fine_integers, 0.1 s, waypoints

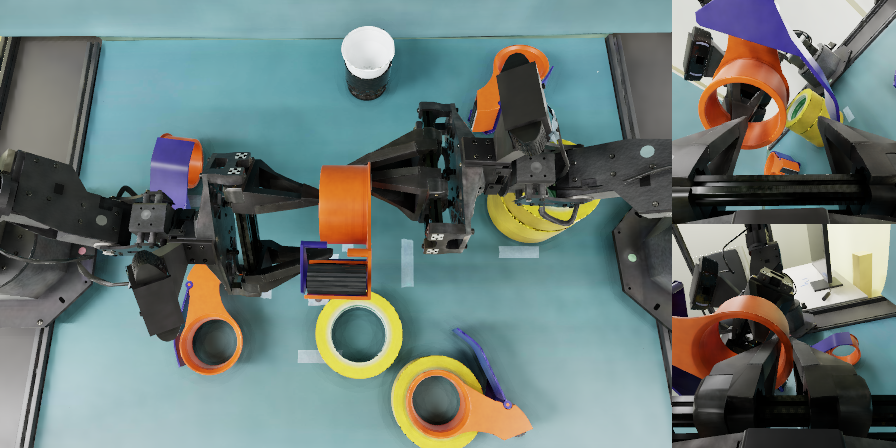R 37 -9 252, 0 100 0, 98 0 -21, 6. L -10 35 228, -1 -100 0, -61 0 -79, 62. Camera -135 -4 679, 28 4 -96, 1 -100 -4
3716,-906,25217,-13038,-10489,-10561,605,-1017,3468,22825,6202,-18406,18378,6188

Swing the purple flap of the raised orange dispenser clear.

3714,-906,25217,-13011,-10434,-10518,0,-1532,2987,23364,5889,-18191,18604,6238
